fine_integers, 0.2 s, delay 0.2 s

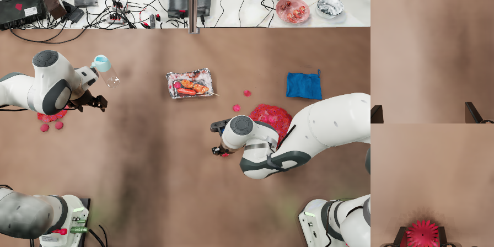R 267 -145 20, 0 1 -100, 26 -97 -1, 36. L 400 416 181, 0 0 -100, 1 -100 0, 87. Camera -2 4 1070, 36 3 -93, 2 -100 -2
26736,-14535,2045,-31012,-4024,-56,3595,39989,41596,18138,-31385,-219,-25,8728

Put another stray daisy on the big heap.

31259,-23436,7823,-31150,-4184,67,45,40000,41584,18150,-31386,-218,-21,8791
